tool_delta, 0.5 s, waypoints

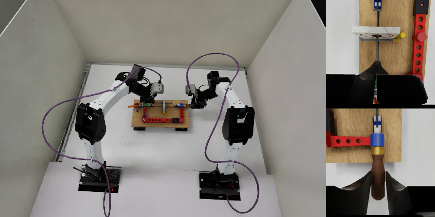R 168 885 493, -71 70 1, 2 1 100, 26. L -53 845 495, 70 71 0, 0 0 -100, 2. Camera 984, 0 88 47, 100 0 0

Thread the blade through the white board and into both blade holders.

R500500500500500500488 L512497523500504499498
